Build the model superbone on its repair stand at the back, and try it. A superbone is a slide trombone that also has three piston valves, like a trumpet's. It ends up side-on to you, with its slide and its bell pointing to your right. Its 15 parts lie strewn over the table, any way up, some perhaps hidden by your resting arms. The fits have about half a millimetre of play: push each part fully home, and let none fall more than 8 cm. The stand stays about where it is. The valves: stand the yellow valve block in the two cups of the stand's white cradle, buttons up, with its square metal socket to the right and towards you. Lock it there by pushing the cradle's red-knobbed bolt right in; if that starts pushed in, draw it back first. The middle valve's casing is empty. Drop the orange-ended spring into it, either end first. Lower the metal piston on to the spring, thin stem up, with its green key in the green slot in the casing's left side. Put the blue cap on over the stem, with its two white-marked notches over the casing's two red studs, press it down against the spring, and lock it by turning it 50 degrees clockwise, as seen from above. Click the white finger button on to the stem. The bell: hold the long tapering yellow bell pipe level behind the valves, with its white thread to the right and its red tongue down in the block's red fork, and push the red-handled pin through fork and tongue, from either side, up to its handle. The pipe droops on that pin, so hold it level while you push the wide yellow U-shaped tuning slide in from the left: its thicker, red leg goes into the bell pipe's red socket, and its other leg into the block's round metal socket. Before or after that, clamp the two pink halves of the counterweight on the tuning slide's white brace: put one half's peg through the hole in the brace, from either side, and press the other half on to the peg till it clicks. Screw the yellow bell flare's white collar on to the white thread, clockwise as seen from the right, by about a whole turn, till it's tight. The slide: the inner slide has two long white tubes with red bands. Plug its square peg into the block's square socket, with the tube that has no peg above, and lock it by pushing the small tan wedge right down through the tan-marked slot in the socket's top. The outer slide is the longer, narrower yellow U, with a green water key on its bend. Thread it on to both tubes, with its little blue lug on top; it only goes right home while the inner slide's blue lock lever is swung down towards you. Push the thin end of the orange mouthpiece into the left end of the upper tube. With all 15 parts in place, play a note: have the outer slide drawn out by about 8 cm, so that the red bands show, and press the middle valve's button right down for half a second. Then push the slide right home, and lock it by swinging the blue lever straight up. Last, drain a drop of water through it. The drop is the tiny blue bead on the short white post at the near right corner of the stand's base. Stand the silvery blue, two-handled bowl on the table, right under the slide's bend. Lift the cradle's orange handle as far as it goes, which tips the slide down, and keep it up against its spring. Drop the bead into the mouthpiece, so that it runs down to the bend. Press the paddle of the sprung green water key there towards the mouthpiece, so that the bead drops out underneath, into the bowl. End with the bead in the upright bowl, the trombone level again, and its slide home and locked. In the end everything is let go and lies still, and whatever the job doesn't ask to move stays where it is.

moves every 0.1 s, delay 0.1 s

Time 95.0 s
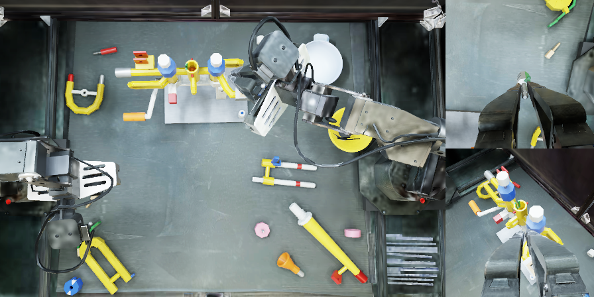C586 R508638292428552546554501584000 L444665246507597478403502477007

L503463520501477498494
L503465520501477498494
L505466521501477498494
L506467521500477497494
L507468521500477497494
